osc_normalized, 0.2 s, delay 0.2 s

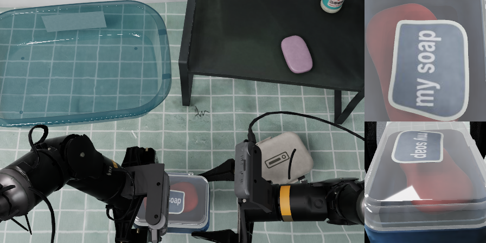R 167 -31 107, 8 90 -42, 99 -11 -4, 88. L 170 46 107, -10 -50 -86, -99 10 5, 99. Camera -5 9 890, 38 -1 -93, -4 -100 0

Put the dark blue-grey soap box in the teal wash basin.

[0.000, 0.000, 0.000, 0.000, 0.000, 0.000, 0.05, 0.004, -0.002, -0.001, 0.000, 0.000, 0.000, -0.99]
